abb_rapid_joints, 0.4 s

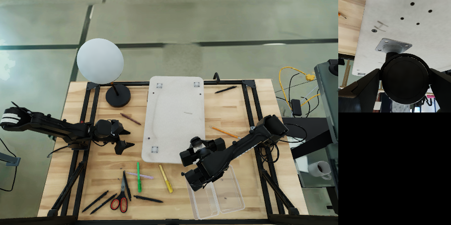R joints 30 113 95 -85 45 -76, -53 -112 173, 70 21 -68, -33 94 -5, 49. L joints 3 57 0 19 -3 -29, 21 214 32, 10 -78 -62, 86 38 -35, 80. Camera -315 0 1023, 44 1 -90, -1 -100 -1
T_ROB_R: MoveAbsJ [29.8,113.1,94.8,-85.2,45.4,-75.7], vmax, fine, tool0;
T_ROB_R: g_MoveTo 48.5;
T_ROB_L: MoveAbsJ [3.1,56.9,0.0,18.5,-3.2,-29.1], vmax, fine, tool0;
T_ROB_L: g_MoveTo 79.8;

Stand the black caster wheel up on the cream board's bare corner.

T_ROB_R: MoveAbsJ [31.4,118.0,98.2,-85.7,47.5,-73.6], vmax, fine, tool0;
T_ROB_R: g_MoveTo 30.1;
